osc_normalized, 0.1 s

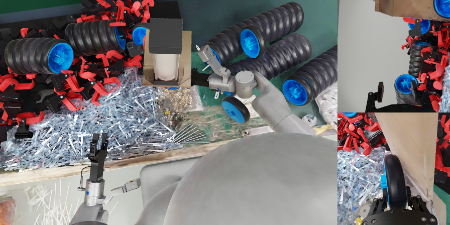R 484 -32 103, 46 79 -41, 77 -59 -26, 34. L 269 272 204, 94 -25 24, 20 -19 -96, 53. Camera 115 74 944, 26 -4 -96, -17 -99 0

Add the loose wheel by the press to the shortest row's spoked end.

[-0.036, -0.024, 0.084, 0.004, -0.005, 0.001, 0.52, 0.000, 0.000, 0.000, 0.000, 0.000, 0.000, -0.51]
